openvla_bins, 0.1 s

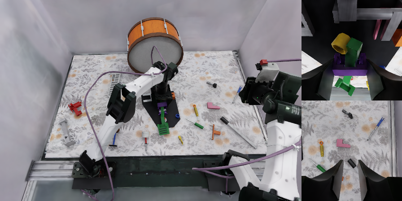R 390 -31 697, 0 -41 91, 100 -2 -1, 25. L 61 23 936, 2 52 85, 99 -12 5, 52. Camera 853, -2 -51 -86

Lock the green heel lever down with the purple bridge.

128 128 128 128 128 128 72 128 128 128 128 128 128 33
